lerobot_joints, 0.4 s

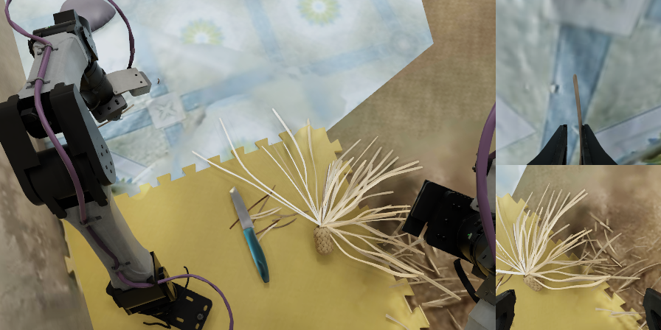R joints -14 74 91 -80 -6 -12, 270 -206 303, 46 -1 -89, 0 -100 1, 90. L joints 41 119 91 -61 0 72, 294 423 58, 0 0 -100, -51 -86 0, 10. Camera 63 3 805, 30 14 -94, 41 -91 0
{"right_j1.pos": -13.5, "right_j2.pos": 73.8, "right_j3.pos": 90.8, "right_j4.pos": -79.9, "right_j5.pos": -6.0, "right_j6.pos": -11.9, "right_grip.pos": 100, "left_j1.pos": 41.3, "left_j2.pos": 119.4, "left_j3.pos": 90.6, "left_j4.pos": -61.1, "left_j5.pos": -0.1, "left_j6.pos": 72.3, "left_grip.pos": 11}

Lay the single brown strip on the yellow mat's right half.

{"right_j1.pos": -13.5, "right_j2.pos": 73.8, "right_j3.pos": 90.8, "right_j4.pos": -79.9, "right_j5.pos": -6.0, "right_j6.pos": -11.9, "right_grip.pos": 100, "left_j1.pos": 39.3, "left_j2.pos": 114.3, "left_j3.pos": 85.0, "left_j4.pos": -60.5, "left_j5.pos": -0.1, "left_j6.pos": 70.1, "left_grip.pos": 0}
